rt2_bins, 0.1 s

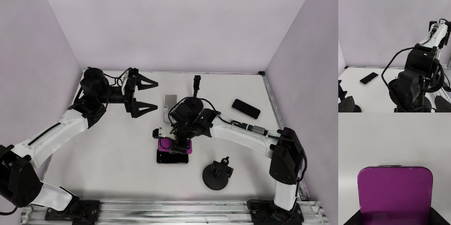R 243 14 126, 3 45 -89, 100 -1 2, 71. L 302 79 375, 1 -100 -1, -100 -1 2, 94. Camera -103 34 888, 55 -1 -84, 0 -100 1

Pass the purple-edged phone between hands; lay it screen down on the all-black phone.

0 127 128 121 121 128 129 176 128 128 128 128 128 128 0
